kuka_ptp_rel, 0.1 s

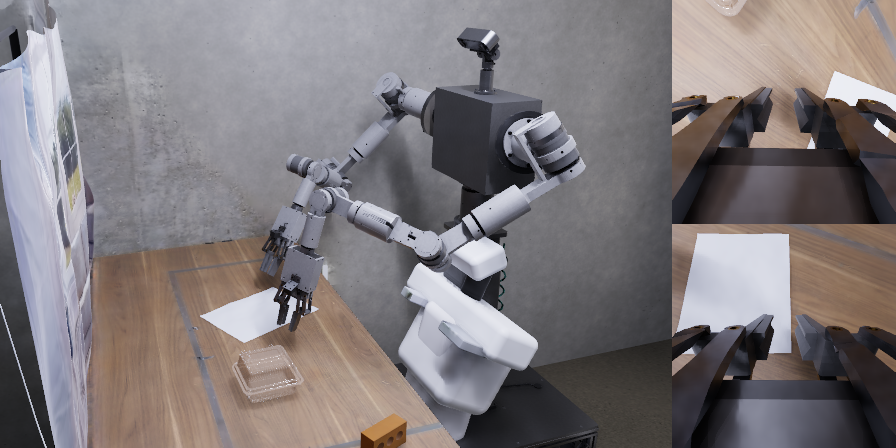R joints 132 -76 -107 -87 24 84 15, 575 -175 79, 53 23 -82, 41 -91 0, 26. L joints 30 93 -51 -58 -27 91 -94, 612 173 75, 27 -2 -96, 61 -77 19, 25. Camera 1020 1681 923, -32 -88 -34, -94 34 0

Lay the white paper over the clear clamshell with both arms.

R: GRIP(26.8)
L: PTP_REL {A1 -0.77, A2 2.21, A3 2.18, A4 1.36, A5 1.06, A6 -1.07, A7 0.69}
L: GRIP(26.9)
